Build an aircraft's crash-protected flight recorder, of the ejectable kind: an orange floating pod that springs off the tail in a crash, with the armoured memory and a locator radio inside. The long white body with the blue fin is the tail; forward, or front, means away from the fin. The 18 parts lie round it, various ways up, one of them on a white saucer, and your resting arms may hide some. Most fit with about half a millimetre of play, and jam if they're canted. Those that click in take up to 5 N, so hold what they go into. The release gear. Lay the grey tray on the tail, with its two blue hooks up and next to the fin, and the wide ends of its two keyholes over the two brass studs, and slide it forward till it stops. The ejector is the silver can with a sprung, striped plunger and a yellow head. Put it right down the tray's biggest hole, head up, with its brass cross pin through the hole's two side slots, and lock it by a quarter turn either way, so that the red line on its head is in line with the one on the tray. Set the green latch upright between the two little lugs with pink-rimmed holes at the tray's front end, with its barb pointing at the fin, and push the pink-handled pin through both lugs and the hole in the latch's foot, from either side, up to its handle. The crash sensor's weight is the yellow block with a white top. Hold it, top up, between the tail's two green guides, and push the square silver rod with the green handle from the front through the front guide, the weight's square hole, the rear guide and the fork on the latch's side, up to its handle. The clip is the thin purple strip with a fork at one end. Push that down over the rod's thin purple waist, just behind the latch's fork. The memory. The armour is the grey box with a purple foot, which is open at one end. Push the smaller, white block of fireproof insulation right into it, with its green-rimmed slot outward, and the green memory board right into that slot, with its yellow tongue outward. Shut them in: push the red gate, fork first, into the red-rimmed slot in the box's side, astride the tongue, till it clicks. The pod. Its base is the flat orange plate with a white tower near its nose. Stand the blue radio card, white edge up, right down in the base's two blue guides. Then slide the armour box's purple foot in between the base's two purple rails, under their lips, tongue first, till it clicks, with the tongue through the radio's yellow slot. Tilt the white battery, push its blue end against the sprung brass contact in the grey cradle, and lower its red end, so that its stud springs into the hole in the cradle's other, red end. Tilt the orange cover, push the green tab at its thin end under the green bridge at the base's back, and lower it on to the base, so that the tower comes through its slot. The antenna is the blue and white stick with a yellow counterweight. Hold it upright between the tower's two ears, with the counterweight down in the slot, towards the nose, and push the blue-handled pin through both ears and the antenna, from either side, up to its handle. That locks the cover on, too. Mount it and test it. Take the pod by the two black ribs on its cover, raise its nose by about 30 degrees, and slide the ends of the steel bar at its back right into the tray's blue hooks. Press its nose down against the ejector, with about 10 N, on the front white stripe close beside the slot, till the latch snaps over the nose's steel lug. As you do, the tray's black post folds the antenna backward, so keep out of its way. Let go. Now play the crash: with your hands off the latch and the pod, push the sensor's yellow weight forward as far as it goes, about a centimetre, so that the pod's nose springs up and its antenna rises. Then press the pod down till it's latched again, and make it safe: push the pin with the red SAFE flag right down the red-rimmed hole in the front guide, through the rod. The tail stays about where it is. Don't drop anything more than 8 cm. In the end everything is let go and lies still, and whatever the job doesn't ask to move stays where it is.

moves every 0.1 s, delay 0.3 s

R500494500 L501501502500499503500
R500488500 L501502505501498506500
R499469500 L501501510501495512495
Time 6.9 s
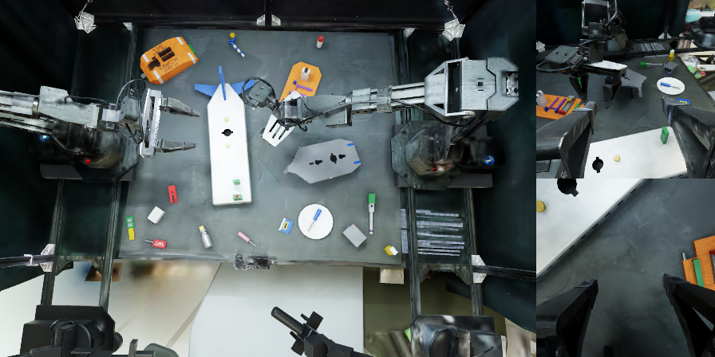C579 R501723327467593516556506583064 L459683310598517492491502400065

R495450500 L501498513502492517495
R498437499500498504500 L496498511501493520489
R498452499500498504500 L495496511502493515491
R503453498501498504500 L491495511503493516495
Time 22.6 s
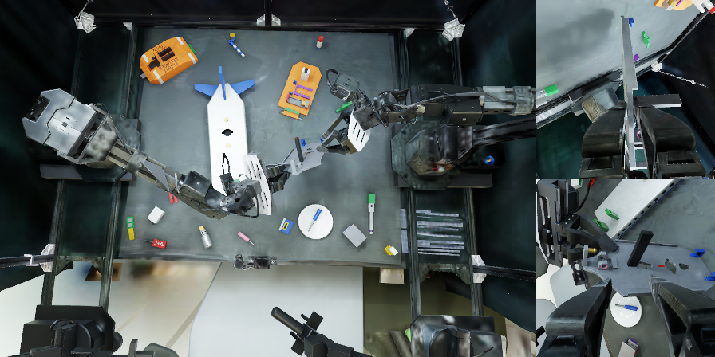C579 R528685303430570485538555575037 L512703294564557551482447583005

R502503499 L490499497523521514495
R502503500 L492498497516515510495
R502502500 L494498497510510506495
R503503500 L496497497505506502495
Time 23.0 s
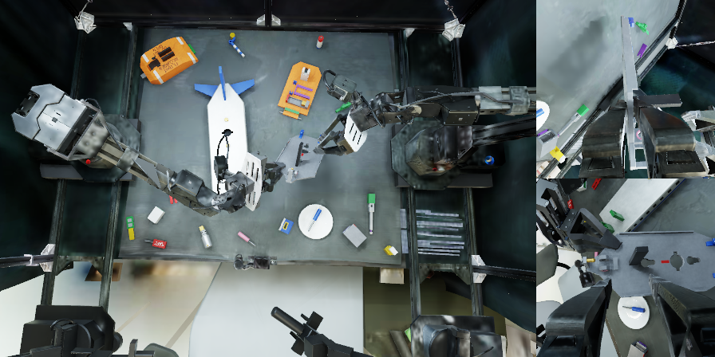C579 R527685302429569484539557572037 L509703294566556550516424563005

R503502500 L497497497503504501496
R502502500 L498497496502503500495
R502502500 L498498496501503500495
R503502500 L498498496501503500495
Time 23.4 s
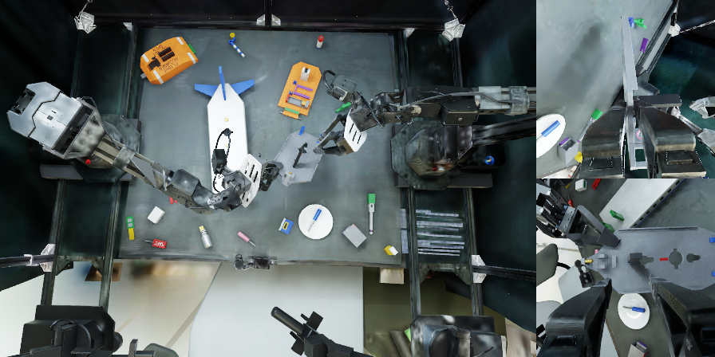C579 R527686302429569484539557572037 L507704294568555550527419553005

R503502500 L498498496
R502502500 L498497497
R503502500 L497498497
R503502500 L497498497
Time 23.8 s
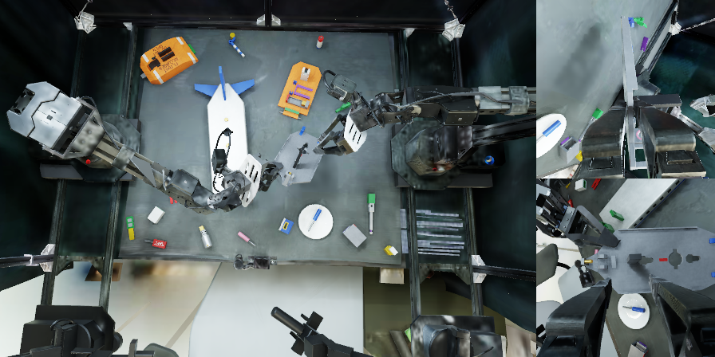C579 R527686302429569484539557572037 L508704294568555549527419552005

R503502500 L498497497
R502501500 L498497497
R503502500 L498498497
L498497497
L498498497
L498497497
L498497498
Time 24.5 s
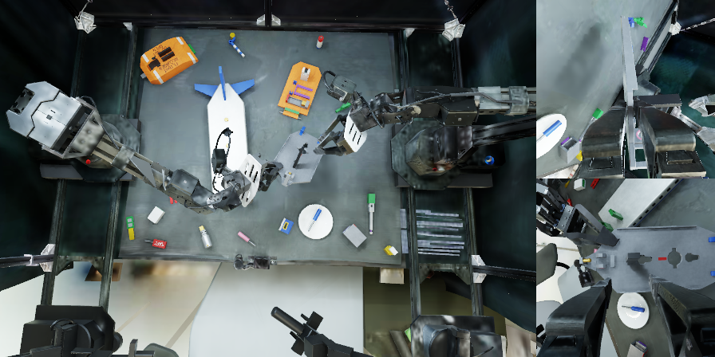C579 R527686302429569484539557572037 L507704294568555549527419552005

L498498497
L498497497
L498497497
L498497497
L498497497
R498502500 L498497497
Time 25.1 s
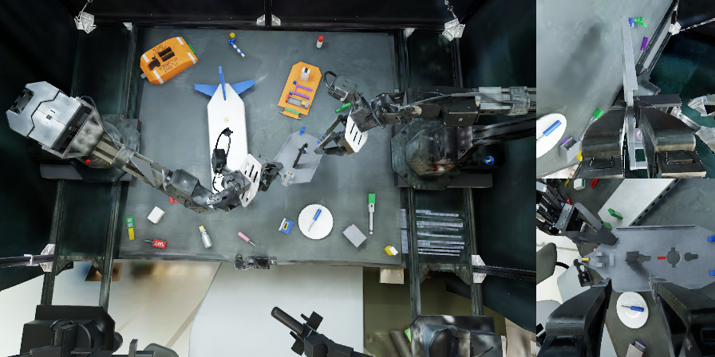C579 R527686302429569484539557572037 L507704294568555549527419552005

R496504500 L498499497
R491510499499500500500 L499500498
R487516499
R490513499
R491512499499499500500
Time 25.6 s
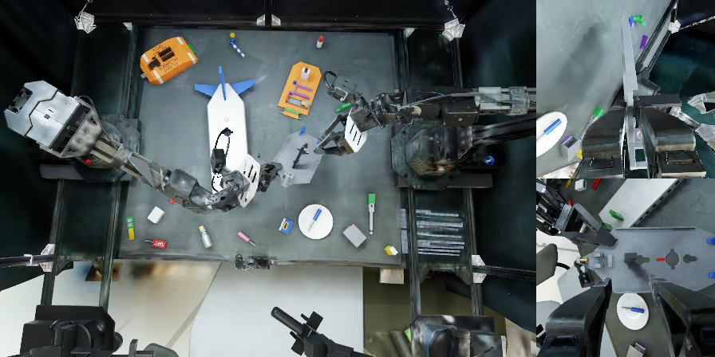C579 R526687302429568484538557572037 L507703293569554548528419551005

R491512498
R491512498
R493509499
R494508498
